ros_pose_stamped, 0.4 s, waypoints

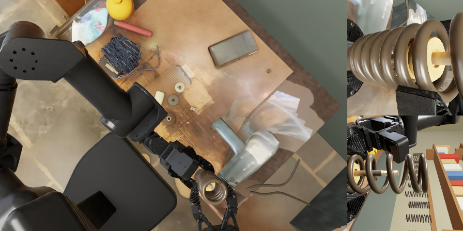R 346 -160 256, 54 84 0, 84 -54 1, 59. L 346 -163 119, 12 -79 -60, -99 -15 0, 37. Camera 347 -32 1061, 6 7 -100, 73 -68 0
right_pose: {position: {x: 0.3459, y: -0.1598, z: 0.2559}, orientation: {x: -0.618, y: -0.339, z: -0.624, w: 0.336}}
right_gripper: {position: 0.0592}
left_pose: {position: {x: 0.3456, y: -0.1627, z: 0.1188}, orientation: {x: 0.679, y: -0.582, z: 0.339, w: 0.291}}
left_gripper: {position: 0.0368}

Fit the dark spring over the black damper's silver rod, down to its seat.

right_pose: {position: {x: 0.3463, y: -0.1604, z: 0.2433}, orientation: {x: -0.619, y: -0.339, z: -0.624, w: 0.335}}
right_gripper: {position: 0.0179}
left_pose: {position: {x: 0.3451, y: -0.1654, z: 0.1121}, orientation: {x: 0.678, y: -0.582, z: 0.340, w: 0.293}}
left_gripper: {position: 0.0723}
